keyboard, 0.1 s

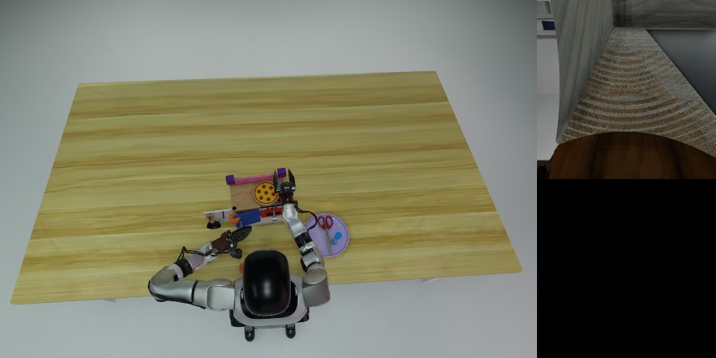R 41 1034 567, -15 -17 97, -99 1 -15, 46. L -81 1022 335, 88 -19 43, 5 -87 -49, 45. Camera 1299, -1 89 46, 100 1 0

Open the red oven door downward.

R> r1 s5 z2
